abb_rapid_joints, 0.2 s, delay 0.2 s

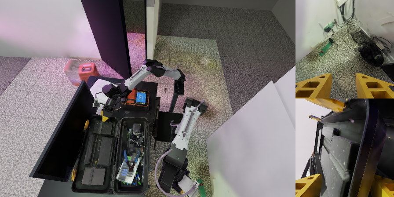R joints 33 140 107 16 -43 46, 477 221 147, 21 95 -22, 46 -29 -84, 52. L joints 72 74 61 -59 -37 -65, -16 512 180, -51 41 -76, 61 79 2, 26. Camera 154 534 985, 7 -51 -86, -99 -14 0
T_ROB_R: MoveAbsJ [33.2,140.1,106.7,15.8,-42.8,46.5], vmax, fine, tool0;
T_ROB_R: g_MoveTo 52.3;
T_ROB_L: MoveAbsJ [72.4,74.5,60.9,-59.0,-37.0,-64.6], vmax, fine, tool0;
T_ROB_L: g_MoveTo 26.2;

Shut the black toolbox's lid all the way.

T_ROB_R: MoveAbsJ [32.9,135.0,105.5,16.4,-48.3,27.9], vmax, fine, tool0;
T_ROB_R: g_MoveTo 51.3;
T_ROB_L: g_MoveTo 25.7;
